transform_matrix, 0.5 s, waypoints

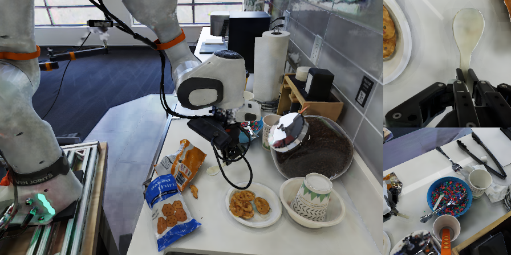R 507 10 46, 4 1 -100, -41 91 -1, 11. Camera 295 -525 557, 15 82 -56, 98 -21 -4
matrix: -0.911 -0.410 0.042 0.507 -0.410 0.912 0.010 0.010 -0.043 -0.008 -0.999 0.046; gripper: 0.011

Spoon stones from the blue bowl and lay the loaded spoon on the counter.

matrix: -0.936 -0.257 0.241 0.540 -0.250 0.966 0.061 0.080 -0.248 -0.003 -0.969 0.124; gripper: 0.000
